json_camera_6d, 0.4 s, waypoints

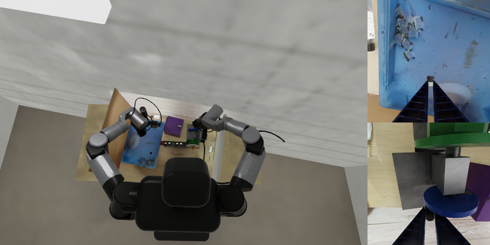R 98 31 1324, -18 29 94, -98 -9 -16, 17. L -278 57 1350, -1 30 95, 8 95 -30, 10. Camera 1362, 1 -30 -95
{"right": {"position": [0.098, 0.031, 1.324], "rotation": [-0.039, 0.953, -0.302, -0.984, -0.089, -0.157], "gripper": 0.017}, "left": {"position": [-0.278, 0.057, 1.350], "rotation": [0.997, -0.071, 0.032, 0.077, 0.951, -0.299], "gripper": 0.010}}

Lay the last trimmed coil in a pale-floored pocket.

{"right": {"position": [0.098, 0.031, 1.324], "rotation": [-0.039, 0.953, -0.302, -0.984, -0.089, -0.156], "gripper": 0.000}, "left": {"position": [-0.207, 0.072, 1.326], "rotation": [0.868, -0.473, 0.152, 0.497, 0.830, -0.255], "gripper": 0.000}}
